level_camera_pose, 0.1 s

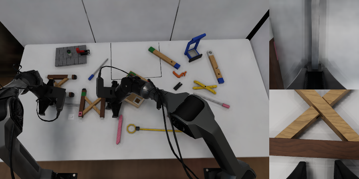R -138 842 323, -51 86 -3, -6 0 100, 29. L -388 847 332, 1 100 -4, -9 -4 -100, 14. Camera 861, -2 90 43, 100 2 0
R466711331449586497494500600029 L403712333501600496491496400014

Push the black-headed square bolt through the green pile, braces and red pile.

R466711331449586497494500600030 L407712335502600500491500400000
